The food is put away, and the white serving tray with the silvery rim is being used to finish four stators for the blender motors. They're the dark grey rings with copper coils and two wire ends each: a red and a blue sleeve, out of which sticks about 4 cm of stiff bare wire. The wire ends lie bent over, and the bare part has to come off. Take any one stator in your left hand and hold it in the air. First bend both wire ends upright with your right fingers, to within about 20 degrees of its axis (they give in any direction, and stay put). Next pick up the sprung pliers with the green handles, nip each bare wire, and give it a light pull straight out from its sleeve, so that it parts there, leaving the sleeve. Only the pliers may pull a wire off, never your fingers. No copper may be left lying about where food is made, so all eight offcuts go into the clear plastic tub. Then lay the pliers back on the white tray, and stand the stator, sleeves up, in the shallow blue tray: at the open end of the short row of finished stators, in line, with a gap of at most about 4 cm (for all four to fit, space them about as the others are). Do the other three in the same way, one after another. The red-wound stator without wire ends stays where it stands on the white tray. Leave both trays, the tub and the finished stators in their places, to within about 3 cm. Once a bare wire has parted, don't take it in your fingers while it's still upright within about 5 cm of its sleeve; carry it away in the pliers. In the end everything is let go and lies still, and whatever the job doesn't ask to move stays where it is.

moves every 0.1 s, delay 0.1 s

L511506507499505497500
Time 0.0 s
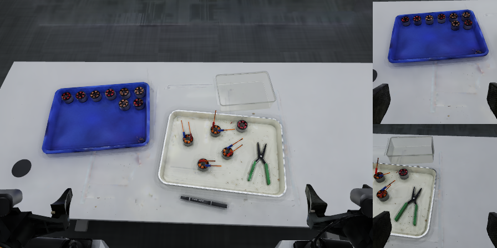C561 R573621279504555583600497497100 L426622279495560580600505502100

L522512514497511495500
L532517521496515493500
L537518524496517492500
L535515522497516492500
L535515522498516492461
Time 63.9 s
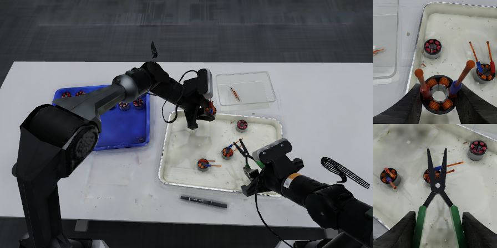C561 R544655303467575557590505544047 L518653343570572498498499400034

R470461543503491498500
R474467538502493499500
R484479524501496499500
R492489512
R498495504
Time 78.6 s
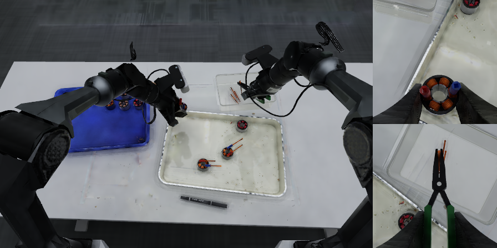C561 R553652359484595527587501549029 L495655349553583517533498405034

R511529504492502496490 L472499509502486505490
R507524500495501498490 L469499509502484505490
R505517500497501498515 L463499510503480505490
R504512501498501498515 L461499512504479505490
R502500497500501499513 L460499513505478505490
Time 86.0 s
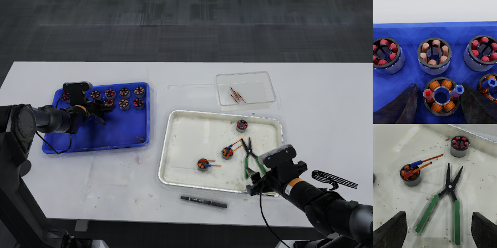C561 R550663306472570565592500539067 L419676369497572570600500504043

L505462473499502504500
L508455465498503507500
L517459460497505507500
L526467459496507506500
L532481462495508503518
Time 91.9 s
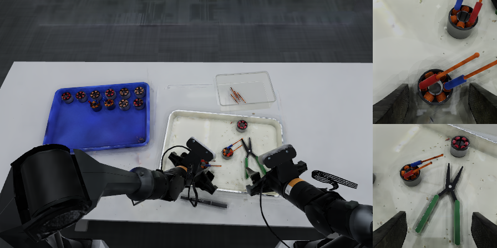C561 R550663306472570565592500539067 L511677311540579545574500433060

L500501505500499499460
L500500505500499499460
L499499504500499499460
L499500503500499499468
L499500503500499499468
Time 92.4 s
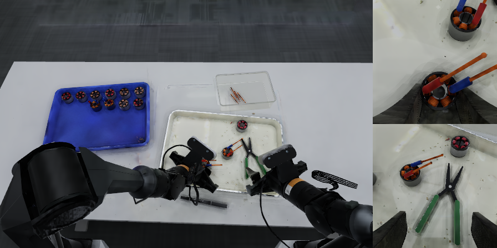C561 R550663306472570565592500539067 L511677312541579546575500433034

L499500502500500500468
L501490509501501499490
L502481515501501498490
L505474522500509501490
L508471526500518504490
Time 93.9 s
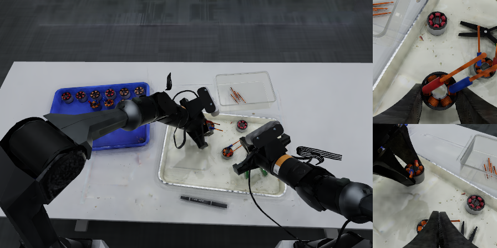C561 R537650320457555571585500552000 L516660336556581518531500405034

R482486517505493504500 L505489507498517498490
R484489514504494503500 L504490505498514498490
R490494508502496502500 L503493500498510499490
R488492511503496503500 L504490505499515499490
R484488516503495504500 L506485512499521498490
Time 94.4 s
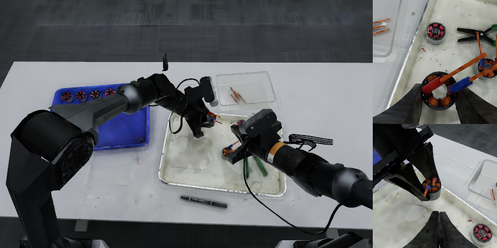C561 R531644326449548571581499558000 L517657340560580508514500401034

R486490514503495503500 L504487509499517498490
R491495507501497502500 L501491501498511499490
R496501501 L500496494498505500490
R498503500 L501498493498504500490
R499503500 L502498493499503499490
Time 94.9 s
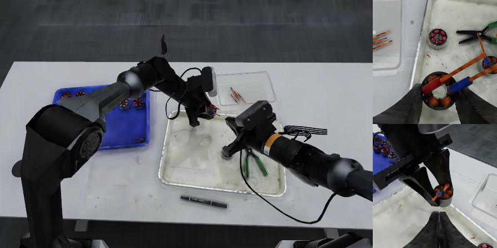C561 R527641330445545571579499561000 L517654345561579500501499400034

R499503500 L502497493499503499490
R499502500 L502497494
L502497496
L502498497
L502498499
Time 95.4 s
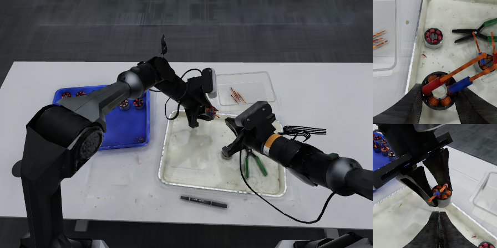C561 R527642330445545570579500561000 L517655344561579498498499400034

L501498499
L501498499
hold
hold
hold
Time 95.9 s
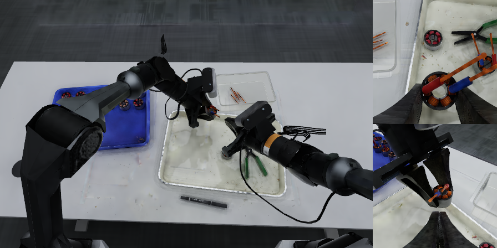C561 R527642330445545570579500562000 L518654344562579498498499400034

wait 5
R495506508
R490513516
R489515519
R490513518
R493507511
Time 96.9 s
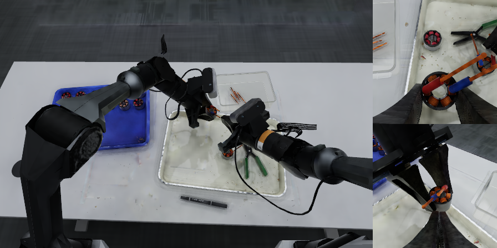C561 R525646335445546570579501562000 L518654344562579497498499400034

R496503505
R496492506
R495485510
R492482515
R491482517
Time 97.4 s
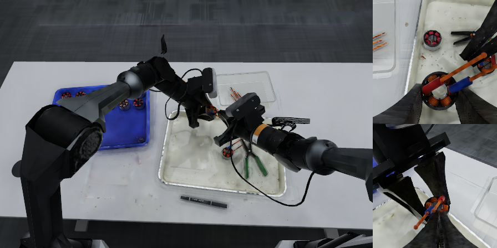C561 R523645339445545571579501561000 L518654344562579497498499400034

R491486518
R491490519
R494496512
R497502504
R504501491499502498500
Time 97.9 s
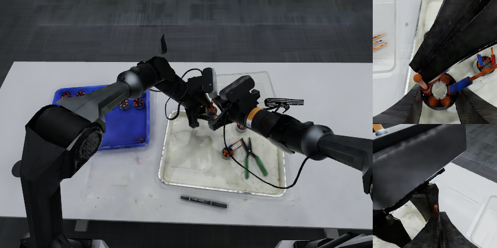C561 R520639347445543571579501561000 L518654344562579498498499400034

R509499481500503498500
R514496473500504498500
R516492470500505498500
R516492469500505498500
R516494469500505498500
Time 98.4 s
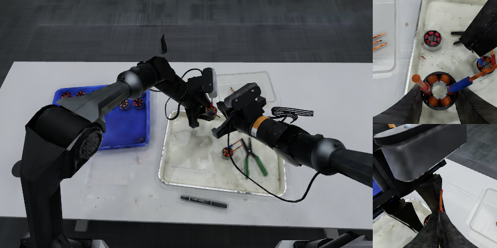C561 R523637339447543573581500559000 L518654344562579498498499400034

R512498478499504498500
R510504480499503499500
R507509482
R506510482
R503508486500501499500
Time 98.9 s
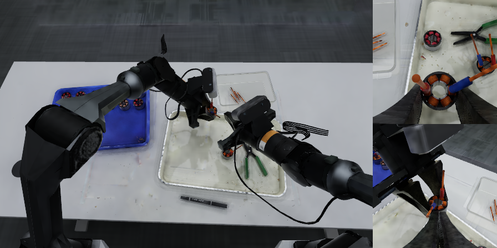C561 R527637332451545575583499555000 L518654344562579498498499400033

R501506490
R501506492
R501507493
R500509493500500500500
R500511493
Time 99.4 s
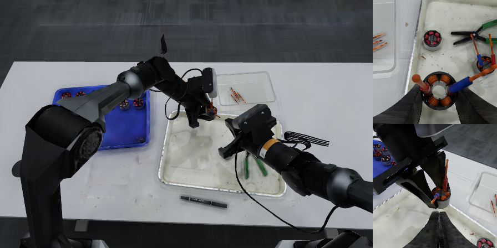C561 R527640328451544576584499554000 L518654344562579498498499400033

R501511494
R501508495
R501505496
R501504496
R501504496
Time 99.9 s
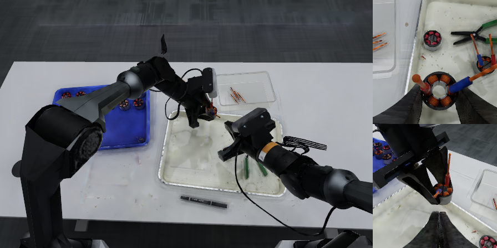C561 R527641327451544576584499554000 L518654344562579498498499400033

R501504496
R501504497
R501502498
hold
hold
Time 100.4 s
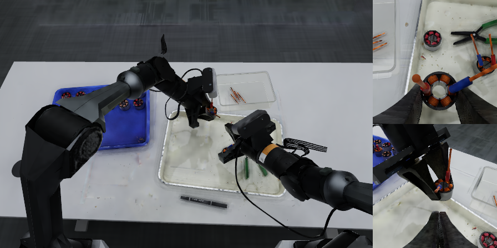C561 R527642326452545575584499554000 L518654344562579498498499400033

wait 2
R495504506
R491510512499500501500
R489510515
R489507516
R493502511
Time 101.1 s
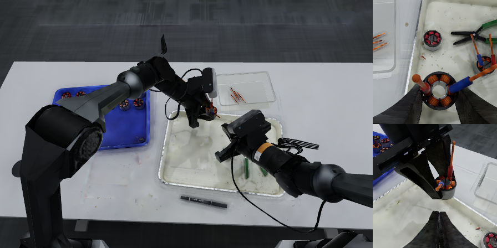C561 R525646329452546574584500555000 L518654344562579498498499400033

R496499507
R495490509
R493483514
R492481519
R492481521
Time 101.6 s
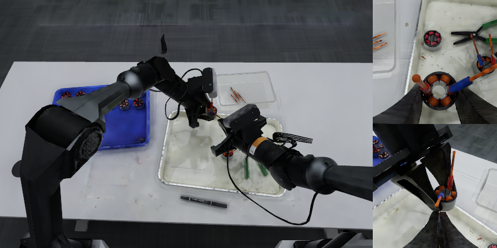C561 R523645332451545575584500554000 L518654344562579498498499400033

R491485521
R492488522
R496494516
R499499509
R507504497499502499500
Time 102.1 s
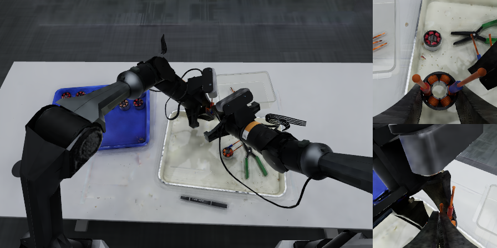C561 R519640339450544575583500555000 L518654344562579498498499400033

R514506489
R522514481496505497500
R527516478493507497500
R527514480492508496500
R529518479490508496540
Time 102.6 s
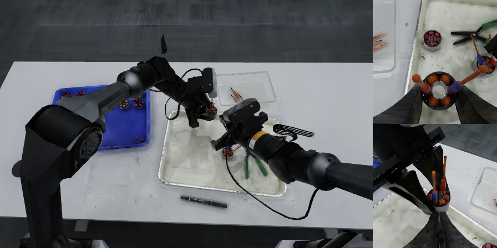C561 R525645333456550575586501551000 L518654344562579498498499400033

R530522477489509495540
R529523476489509495540
R530524476488509495539
R530525476488509495526
R528524476488508496511
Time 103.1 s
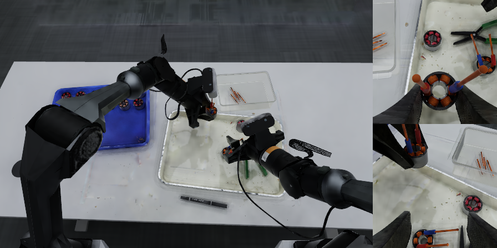C561 R537653324468562571592501540063 L518654344562579498498499400033

R525524478489508496500
R523523481490507496500
R520521484492507497500
R517518487493506497500
R512514491494504498500
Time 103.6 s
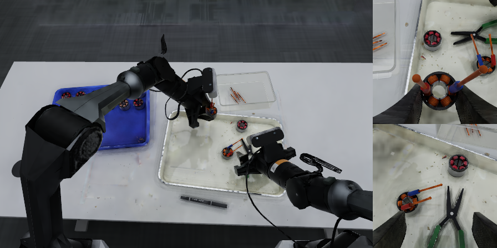C561 R545662316478572566595501531069 L518654344562579498498499400033

R509513494495503498500
R507513495496503498500
R506513495496503498500
R505511497497503499500
R504510497497502499500
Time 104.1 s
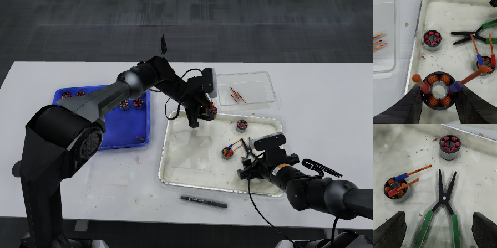C561 R548666314482576563596500527069 L518654344562579498498499400033

R503510497497502499500
R503510497497502499500
R502507497
R502505498
R501503498
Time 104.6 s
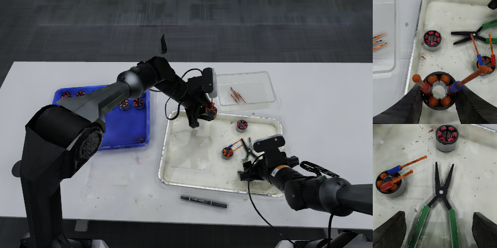C561 R549669313485578561597499525069 L518654344562579498498499400033

R501502499
R501502499
R501502499
R501502499
hold
hold
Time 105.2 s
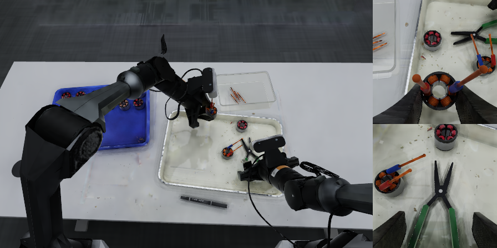C561 R550670313485578561597500525069 L518654344562579498498499400033

hold
hold
R500507501500501500500
R500513503
R499517505501502500500
R499516506501503500500
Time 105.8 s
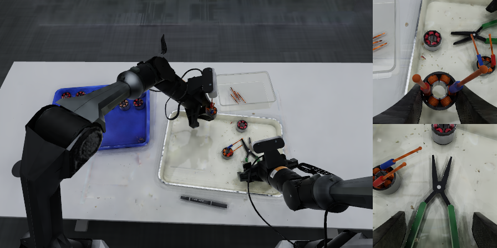C561 R550673313487579560597499523069 L518654344562579498498499400033

R499514506
R498512505
R497507504
R497502504
R498500502501499501475
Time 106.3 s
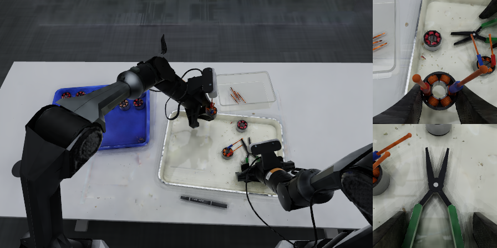C561 R551679314489579561598499519069 L518654344562579498498499400033

R498500501501499500475
R499500500500499500486
hold
hold
hold
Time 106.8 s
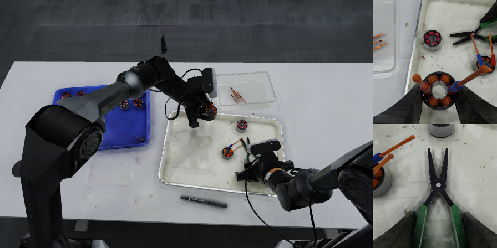C561 R550679315488578561598499521048 L518654344562579498498499400033

R500491493500498501506
R501482487500497502500
R502472470500493502500
R504466457500489502500
R502466458501487502500
R498469465501488503500
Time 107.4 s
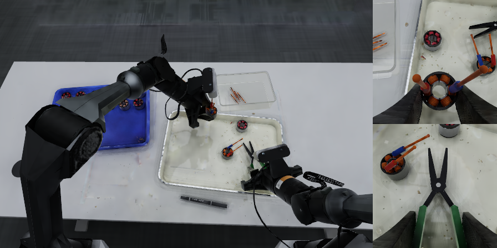C561 R551669305480577560596502529047 L518654344562579498498499400033

R491471482501490503500
R486470495501491503500
R476463515503491502500
R469455531505490501500
R465451543506490500500
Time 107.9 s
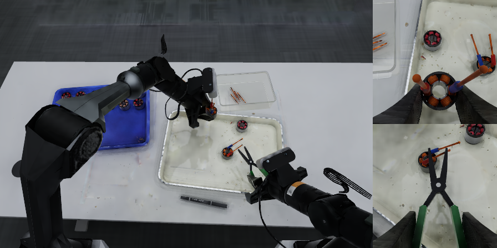C561 R545658300469576556590505543047 L518654344562579498498499400033

R465452548506490498500
R470461545504491497500
R475467540503493498500
R485479525502496499500
R493488513
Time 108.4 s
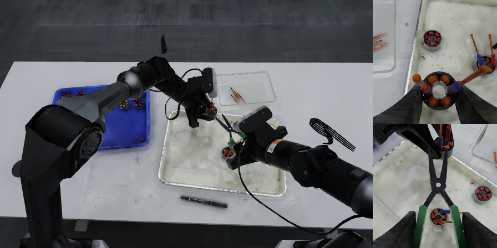C561 R533642318463574557584500554047 L518654344562579498498499400033

R498494505
R499495503
R499494503
R499494504
R500495503
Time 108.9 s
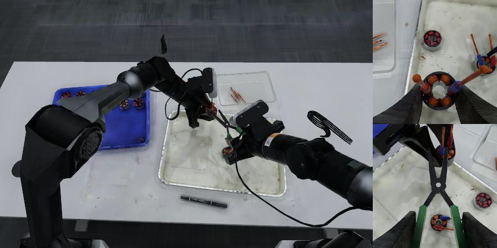C561 R532641319463574556583500555047 L518654344562579498498499400033

R500497502
hold
hold
hold
R497500507
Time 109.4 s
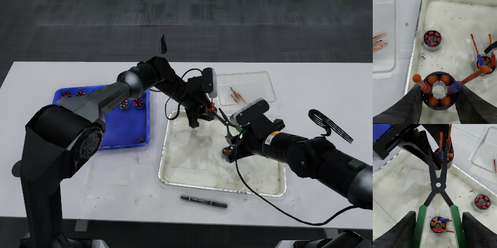C561 R531641320463574557584501555047 L518654344562579498498499400033

R495501513
R494502516
R493502516
R495500511
R498499507
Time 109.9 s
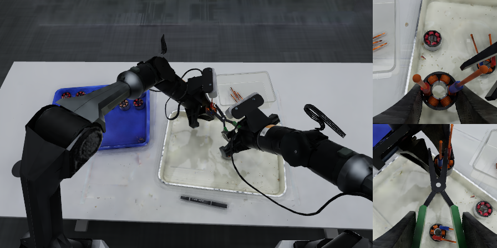C561 R529641324462574555583501555047 L518654344562579498498499400033

R500499504502500500490
R500499503
R500499503502501500460
R500499503501501500460
R500500502501501500471
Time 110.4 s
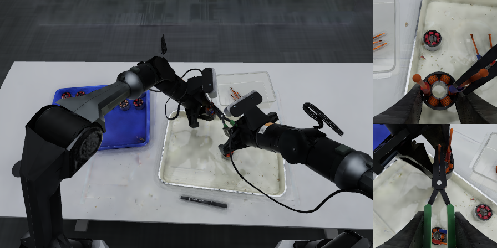C561 R529641325462574556583501555029 L518654344562579498498499400033

R500500502501500499471
R500500501501500500471
R500492500
R501485499
R501479498
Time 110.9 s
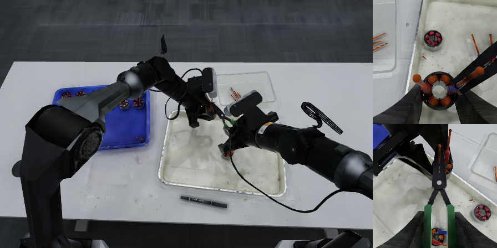C561 R529641325463574556584500555029 L518654344562579498498499400033

R502473497
R502479498
R502488497
R502496496
R502498496
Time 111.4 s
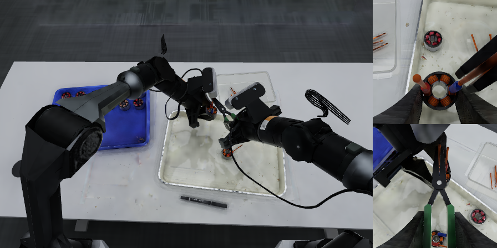C561 R529634325463573557584500554029 L518654344562579498498499400033

R502497496
R502497496
R502498497
R501498499
hold
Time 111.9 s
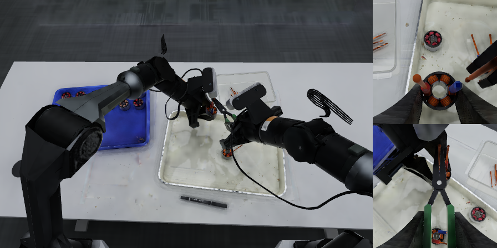C561 R529634325463573557584500555029 L518654344562579498498499400033

hold
hold
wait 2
R505502501500501499490
R510504501
R518508512498503496490
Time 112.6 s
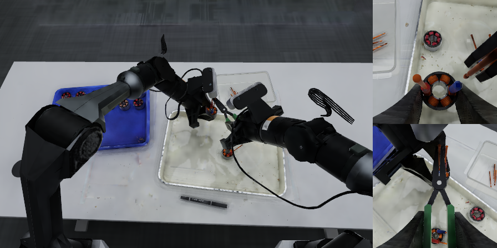C561 R530634325463573557584500555029 L518654344562579498498499400033

R524513521495504494490
R521515522494505495490
R520518525492505495490
R520519528490505496490
R522521532488505496490
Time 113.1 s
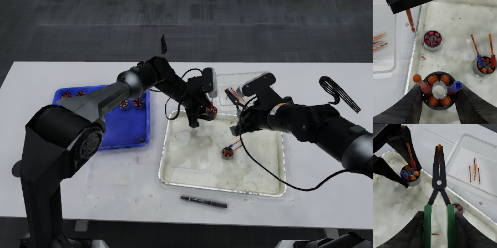C561 R539636334472578556587497548029 L518654344562579498498499400033

R516517523491503497490
R515520522491503497490
R517523524490504497490
R520526529489505497490
R516522521491503498490
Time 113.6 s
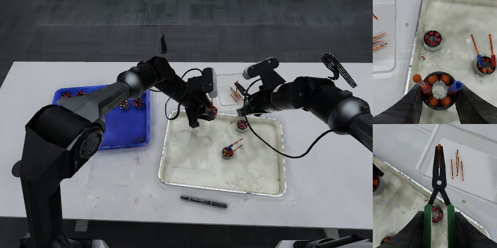C561 R547642345479585548591499542029 L518654344562579498498499400033

R516523520491503498490
R517526522490504497490
R519530526489504497490
R515525519491504497490
R515527518491504498490
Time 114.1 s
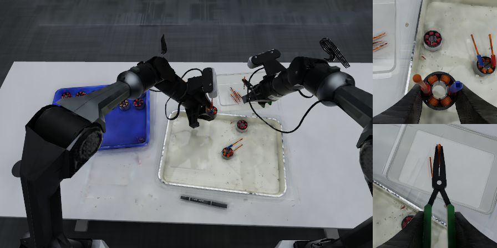C561 R554650356484591540593500537029 L518654344562579498498499400033

R516530519490504497490
R516530519490504498490
R513529514492503498490
R509527509494502499490
R505519504496501499515
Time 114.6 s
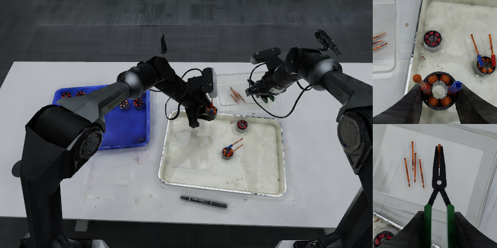C561 R560659364489594532595500533029 L518654344562579498498499400033

R502513500497501500515
R501508498498500500513
R500507498
R500507498
R500507498
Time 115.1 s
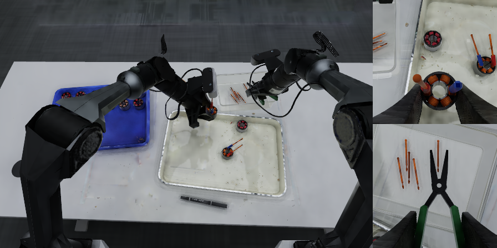C561 R561662365490595530595500532046 L518654344562579498498499400033

R500506498
R498499494
R496492490
R490489477503498502500
R485485466507496503500
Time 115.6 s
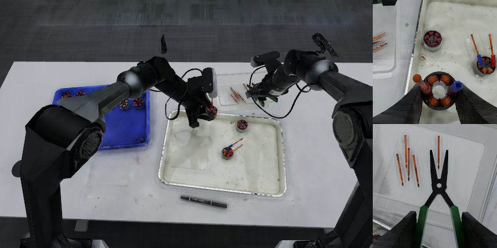C561 R561663363490595529595501532046 L518654344562579498498499400033

R484485468508495504500
R480485470511494504500
R478485469512494504500
R478486467512494504500
R476484468512494504500
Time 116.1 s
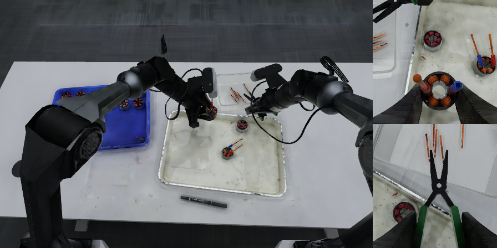C561 R556658349484592537593502537046 L518654344562579498498499400033

R475482468513494504500
R475481470513494504500
R473479472513494504500
R471477474512493505500
R472477476512494505500
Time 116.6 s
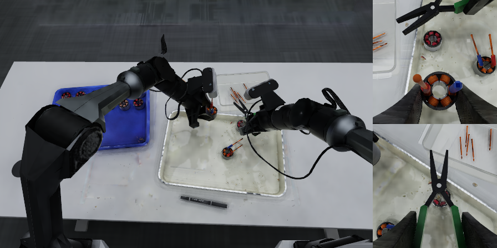C561 R546652336475584548589501545046 L518654344562579498498499400033

R481483484509496503500
R479481484509496504500
R474477483510494505500
R474477487509495506500
R479480493507496506500
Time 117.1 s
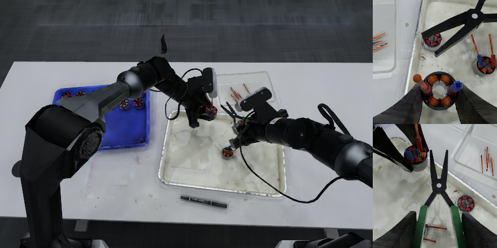C561 R536644328466576555585500553046 L518654344562579498498499400033

R488487498505498503500
R494492499503499502500
R497494500
R498495500
R499495501
